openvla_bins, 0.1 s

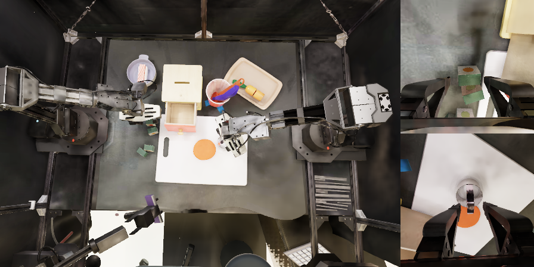R 97 26 951, 0 20 98, 45 88 -18, 37. L -204 -47 1009, 13 19 97, 99 -6 -12, 53. Camera 1019, -1 -20 -98

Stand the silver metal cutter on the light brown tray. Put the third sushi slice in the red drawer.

128 128 128 128 128 128 158 128 128 128 128 128 128 239
